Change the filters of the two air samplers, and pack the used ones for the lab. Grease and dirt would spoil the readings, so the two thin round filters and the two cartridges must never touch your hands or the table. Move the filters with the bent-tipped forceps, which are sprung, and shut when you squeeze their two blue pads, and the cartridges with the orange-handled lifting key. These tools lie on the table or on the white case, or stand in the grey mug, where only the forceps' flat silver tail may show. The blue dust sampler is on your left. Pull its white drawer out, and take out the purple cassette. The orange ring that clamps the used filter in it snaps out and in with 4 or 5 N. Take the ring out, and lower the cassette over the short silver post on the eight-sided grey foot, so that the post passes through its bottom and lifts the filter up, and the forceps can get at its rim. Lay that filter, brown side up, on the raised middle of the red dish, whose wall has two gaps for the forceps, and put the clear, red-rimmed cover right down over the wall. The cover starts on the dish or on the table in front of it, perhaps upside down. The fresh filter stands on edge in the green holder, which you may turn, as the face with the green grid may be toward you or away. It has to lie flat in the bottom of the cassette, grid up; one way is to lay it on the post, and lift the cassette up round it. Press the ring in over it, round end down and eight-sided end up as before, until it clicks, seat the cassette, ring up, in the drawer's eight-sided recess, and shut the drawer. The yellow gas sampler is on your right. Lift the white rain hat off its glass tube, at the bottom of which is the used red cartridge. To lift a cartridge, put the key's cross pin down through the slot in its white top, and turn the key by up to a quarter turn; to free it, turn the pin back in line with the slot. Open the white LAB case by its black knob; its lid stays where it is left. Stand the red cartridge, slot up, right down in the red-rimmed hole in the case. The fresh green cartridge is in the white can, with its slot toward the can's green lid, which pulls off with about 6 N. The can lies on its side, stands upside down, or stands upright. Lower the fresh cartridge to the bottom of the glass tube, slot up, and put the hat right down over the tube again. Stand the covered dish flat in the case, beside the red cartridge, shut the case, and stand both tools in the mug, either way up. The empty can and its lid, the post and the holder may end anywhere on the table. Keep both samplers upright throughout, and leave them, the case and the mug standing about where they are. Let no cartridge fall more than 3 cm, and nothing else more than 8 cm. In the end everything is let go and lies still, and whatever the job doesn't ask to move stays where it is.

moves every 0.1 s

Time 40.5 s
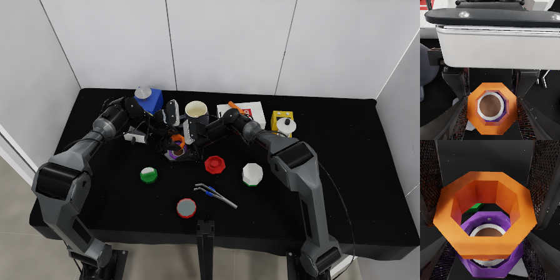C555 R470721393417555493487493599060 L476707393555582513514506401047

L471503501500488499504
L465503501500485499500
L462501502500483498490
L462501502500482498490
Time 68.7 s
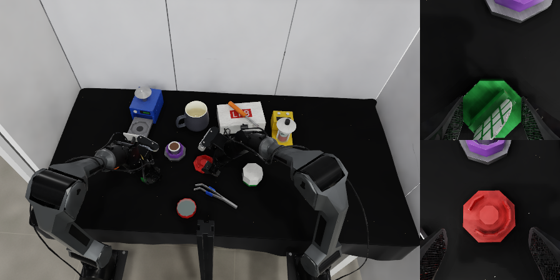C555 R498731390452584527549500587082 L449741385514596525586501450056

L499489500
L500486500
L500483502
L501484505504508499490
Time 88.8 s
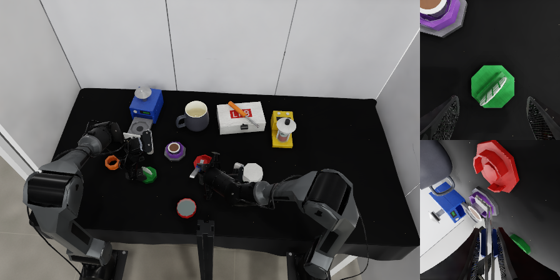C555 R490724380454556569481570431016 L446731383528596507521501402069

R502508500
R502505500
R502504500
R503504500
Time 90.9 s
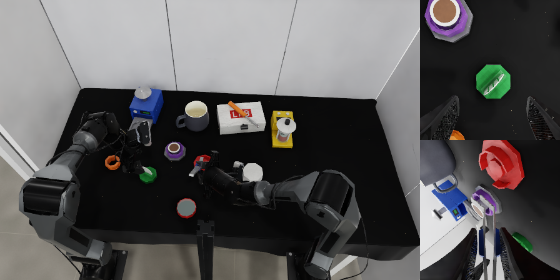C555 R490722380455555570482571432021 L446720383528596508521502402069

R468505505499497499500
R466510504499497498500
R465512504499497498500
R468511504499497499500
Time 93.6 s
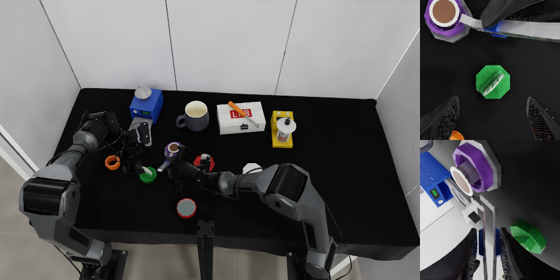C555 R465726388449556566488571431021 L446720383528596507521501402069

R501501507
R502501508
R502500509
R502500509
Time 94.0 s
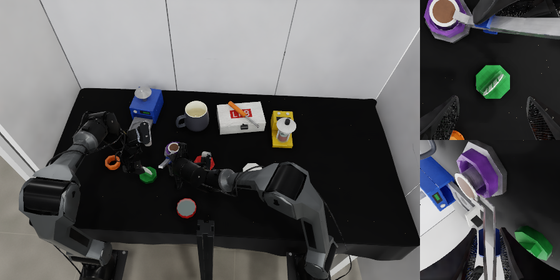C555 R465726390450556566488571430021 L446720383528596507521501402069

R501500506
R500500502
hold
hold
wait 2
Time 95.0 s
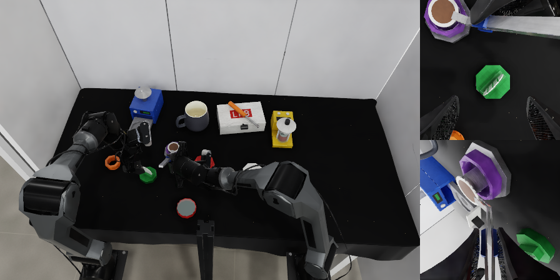C555 R465726392450556565489571431016 L446720383528596507521501402069

hold
hold
hold
hold
R500494500
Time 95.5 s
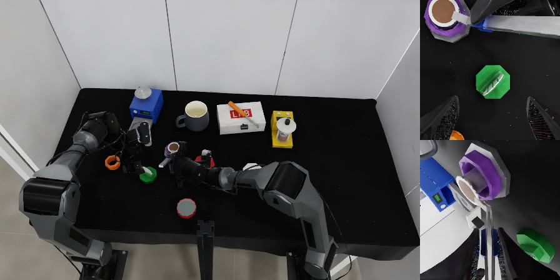C555 R465727392450557565489571430016 L446720383528596507521501402069

R500487499
R500480499
R499475499
R512481492500499501500
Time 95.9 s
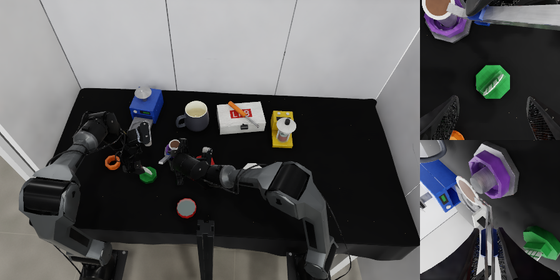C555 R466722392452557566488571430016 L446720383528596507521501402069

R525491485500500501500
R528499484
R532503483500502501500
R535502484501503500500
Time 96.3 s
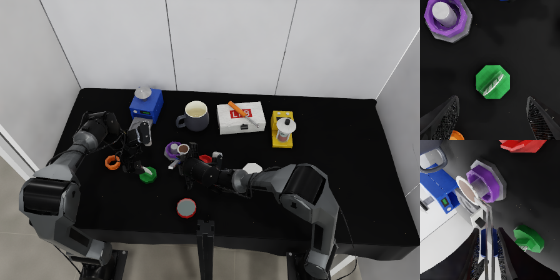C555 R475723386452558566487569429016 L446720383528596507521501402069

R533500487502503501500
R530499489502503501500
R525498490
R522498492
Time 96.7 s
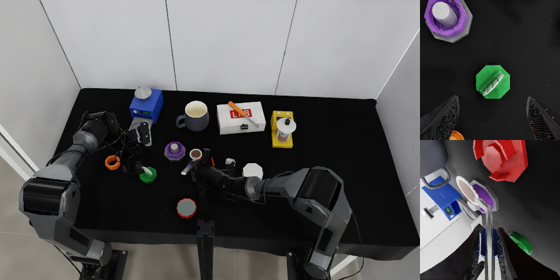C555 R484723382454558567485570430016 L446720383528596507521501402069

R519498493501502500500
R516498495
R514498496
R511499497
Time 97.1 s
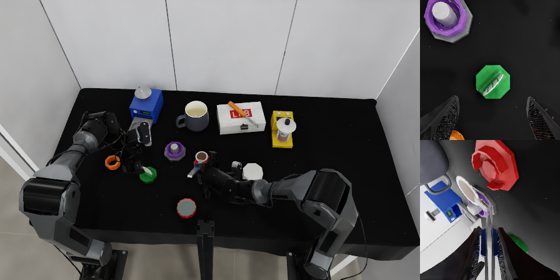C555 R489724380454558568484570430016 L446720383528596507521501402069

R507501498
R505503500
R504505501
R503506501
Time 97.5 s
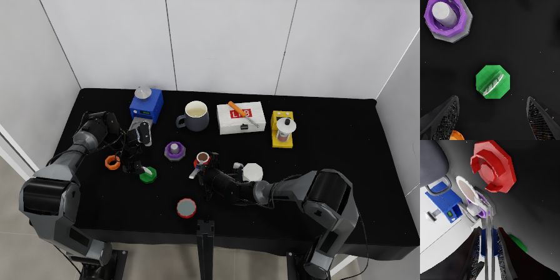C555 R490724380454557568484570430016 L446720383528596507521501402069

R503505501
R503504500
R503503500
R503503500
R503503500
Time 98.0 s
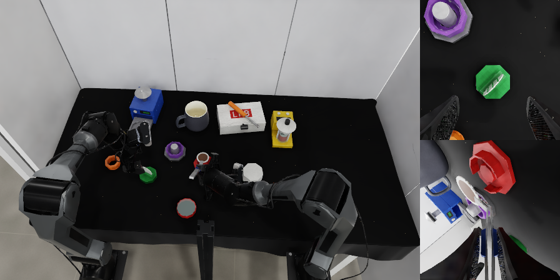C555 R490725380454557568483570431016 L446720383528596507521501402069

R503503500
R503503500
R502501500
hold
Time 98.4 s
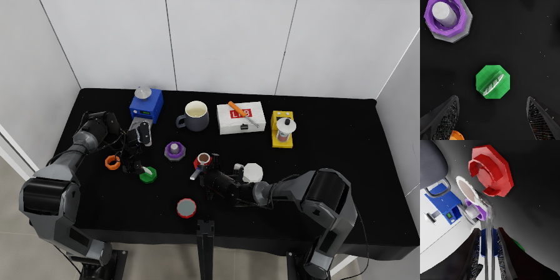C555 R490726380455557569484570431016 L446720383528596507521501402069

hold
hold
R500507501
R500514502499500501500
R500515502
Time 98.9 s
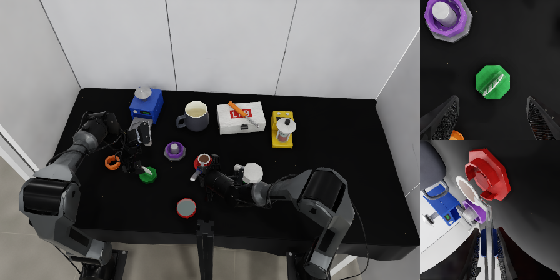C555 R491728380455557568484570431016 L446720383528596507521501402070

R500512501
R499508501
R499507500
R500507500
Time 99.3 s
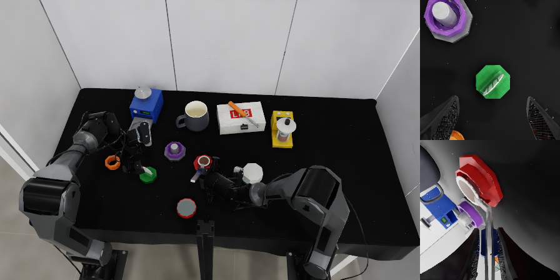C555 R491731380454557568483570430016 L446720383528596507521501402070

R500508500
R500505500
R500503500
hold
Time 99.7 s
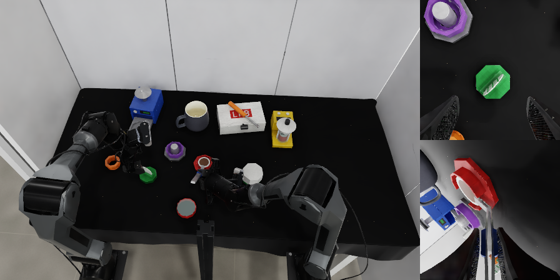C555 R491733380454557568483570430016 L446720383528596507521501402070

hold
hold
hold
R500500500500500500504
hold
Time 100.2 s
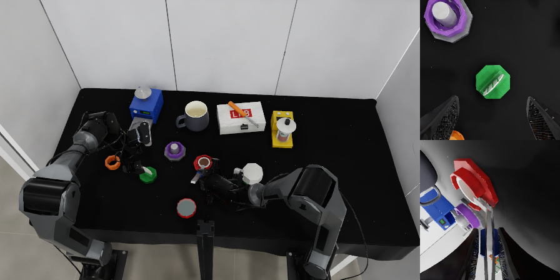C555 R491733380454557568483570430019 L446720383528596507521501402070

hold
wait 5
R499500497
R498500493
R498500491
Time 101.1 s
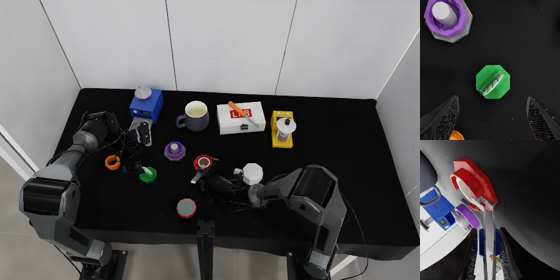C555 R491733380454557568483570430020 L446720383528596507521501402070

R497500490
R497499491
R497498491
R497498490
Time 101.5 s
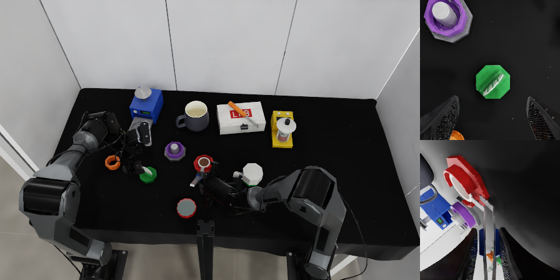C555 R490734378455557568483570430020 L446720383528596507521501402070

R498498491
R498497494
R499497496
R499497497
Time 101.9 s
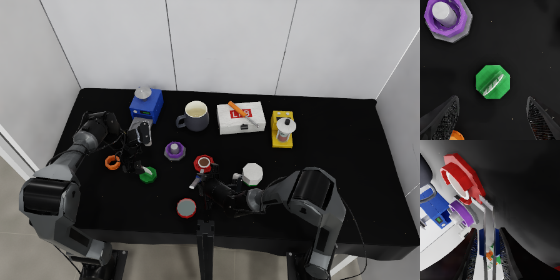C555 R490734376455557569483570430020 L446720383528596507521501402070

R499497497
R499497497
R499497498
R499498499
hold
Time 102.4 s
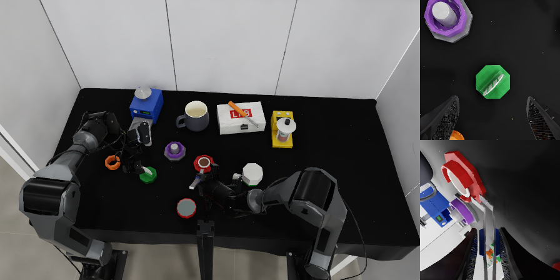C555 R490733376455557569483570431020 L446720383528596507521501402070

hold
hold
R500488500 L485500503500494500500
R501476500 L470500507500489500500
R500479500 L473500506500490500500
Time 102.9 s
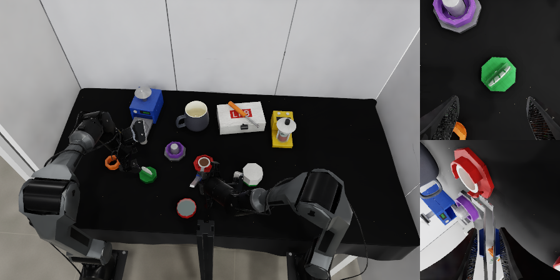C555 R490730375455557569483571431020 L442720384527596509526501404070

R492486501493502504500 L471500506500489500500
R485491502486503509500 L467500507500487499500
R487494502488503508500 L473500505500489499500
R487494504486503510500 L486500502500494499500
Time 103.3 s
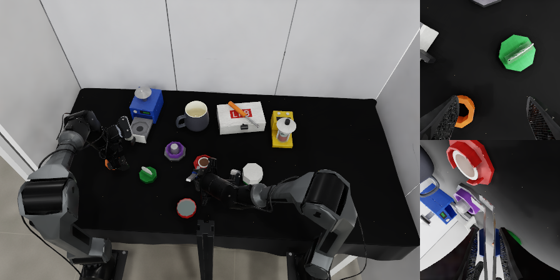C555 R487726375452560564477561425020 L431720387525596513540502409070

R485493505483504512500 L498500500
R482492506479505514500
R480492505478505515500
R480493505477504515500
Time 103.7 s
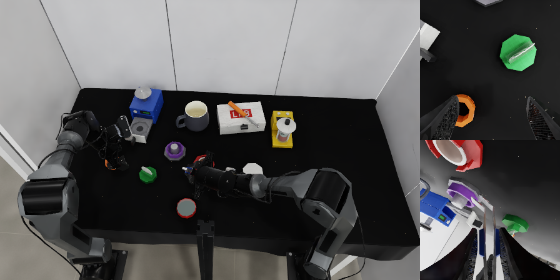C555 R482723377447564556466544417020 L431720387525596513541502409070

R480495504477503514500
R480496504476502514500
R480496504476502514500
R480496504476501514500
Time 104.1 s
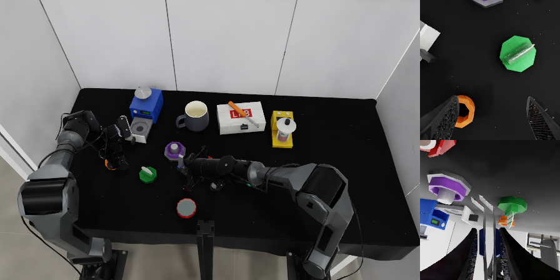C555 R476720379438566542459519411020 L431720387526596513541501409070

R480495504476501515500
R480495503476500515500
R479493503476499515500
R479493503476498515500
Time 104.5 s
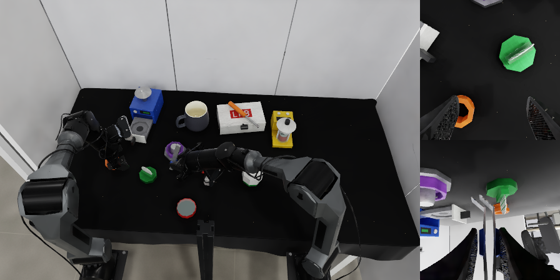C555 R469718380426562526458487410020 L431720387526596513541501409070

R479492503476498515500
R480492503476497516500
R480491503476497516500
R480491503476496516500
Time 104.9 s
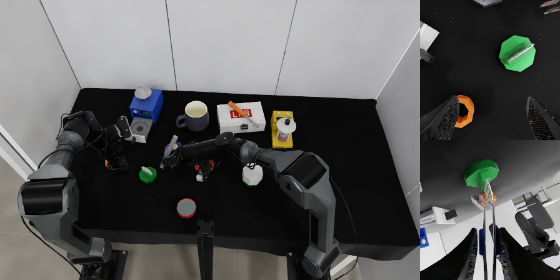C555 R462716382416553510464460415020 L431720387526596513541501409070

R480490503477495516500
R486493502483496512500
R489493502485496511500
R490493502486496510500
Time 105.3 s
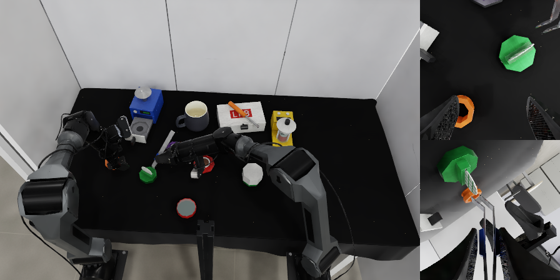C555 R457714383410543499474443422020 L431720387526596513541501409070

R490492502487496510500
R492493502489496509500
R494498501492497506500
R496502501494499504500
